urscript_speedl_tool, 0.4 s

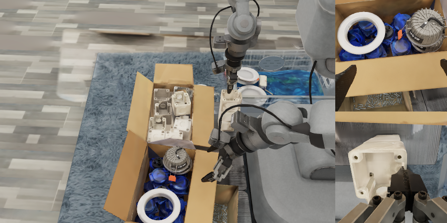R 226 995 1017, 1 100 1, 3 -1 100, 3. L 101 915 622, -55 83 12, 22 1 98, 100. Camera 1160, -1 74 68, 100 1 0

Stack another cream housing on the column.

speedl(in_tool([0.001, 0.001, 0.002, -0.01, -0.02, 0.00]), a=5) # right
rq_move(193) # right
speedl(in_tool([0.000, 0.000, 0.000, 0.00, 0.00, 0.00]), a=5) # left
rq_move(0) # left
